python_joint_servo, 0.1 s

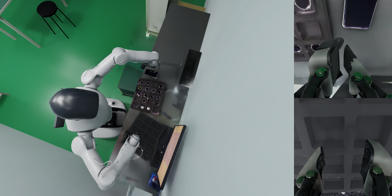R joints -148 48 123 -112 -86 -45 3, 349 -221 93, 4 5 -100, 49 87 6, 51. L joints -31 -54 77 -54 133 25 55, 492 489 177, 0 0 -100, 22 97 0, 0. Camera 447 -107 1373, -1 23 -97, 100 3 0
right.servo_j([-2.576, 0.837, 2.155, -1.953, -1.508, -0.780, 0.046])
right.gripper.move(0.051)
left.servo_j([-0.532, -0.938, 1.353, -0.936, 2.319, 0.430, 0.957])
left.gripper.move(0.000)

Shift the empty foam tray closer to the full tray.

right.servo_j([-2.556, 0.932, 2.121, -1.927, -1.415, -0.753, 0.058])
right.gripper.move(0.044)
